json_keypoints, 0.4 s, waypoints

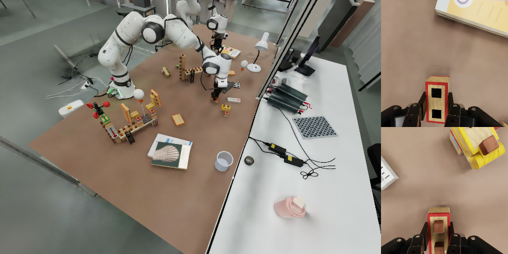R 669 -248 37, 1 0 -100, -22 -98 -1, 32. L 425 367 47, 1 0 -100, 98 21 1, 33. Camera 865 -1173 860, -23 55 -80, 89 46 6
{"right": {"points": [667.8, -248.5, 156.9, 674.8, -222.9, 37.1, 663.7, -273.3, 36.8]}, "left": {"points": [423.6, 366.9, 166.9, 450.7, 372.2, 47.2, 399.0, 361.3, 46.7]}}

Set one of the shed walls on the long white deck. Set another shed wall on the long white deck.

{"right": {"points": [663.9, -251.5, 188.4, 666.1, -241.3, 68.5, 661.5, -261.0, 68.4]}, "left": {"points": [420.1, 364.7, 190.6, 429.4, 366.7, 70.5, 409.9, 362.3, 70.6]}}
